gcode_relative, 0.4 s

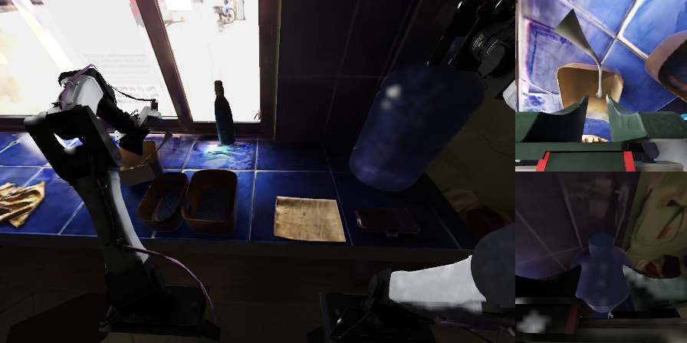R 412 -416 427, 93 -37 -3, -37 -93 -1, 87. L 437 456 126, 26 -26 -93, -86 -51 -10, 37. Camera -81 0 555, 69 5 -72, 5 -100 -2

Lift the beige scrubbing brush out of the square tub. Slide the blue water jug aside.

T1 G91 G1 X21.9 Y-8.7 Z-0.4
T2 G91 G1 X3.5 Y-1.9 Z-20.9 A0.0 B0.5 C0.0 S36.1
